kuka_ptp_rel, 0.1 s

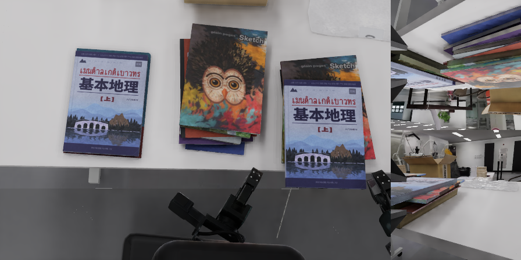R joints 30 -51 16 -83 -125 11 37, 299 -372 65, 88 39 -26, -24 -10 -96, 37. L joints 3 15 -76 -91 102 -50 0, 276 -86 79, 84 -42 -34, 30 -17 94, 37. Camera 138 31 1152, 22 2 -98, 9 -100 0

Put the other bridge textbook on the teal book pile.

R: PTP_REL {A1 -3.28, A2 1.58, A3 1.95, A4 5.61, A5 2.47, A6 2.41, A7 5.85}
R: GRIP(36.6)
L: PTP_REL {A1 1.58, A2 1.74, A3 0.75, A4 -0.40, A5 1.09, A6 0.09, A7 -4.75}
